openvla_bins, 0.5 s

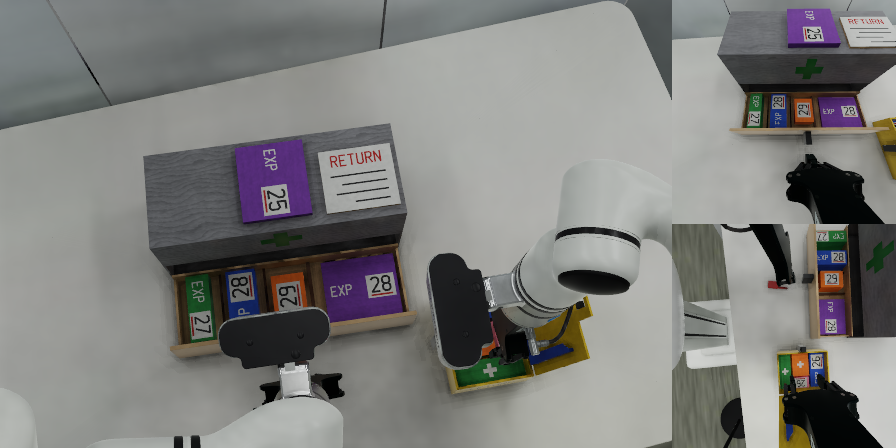R 178 117 821, -2 34 94, -16 -93 33, 45. L -39 180 850, -5 0 100, 99 -13 5, 0. Camera 900, 0 -33 -94

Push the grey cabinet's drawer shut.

128 128 128 128 128 128 186 123 100 138 128 128 128 0
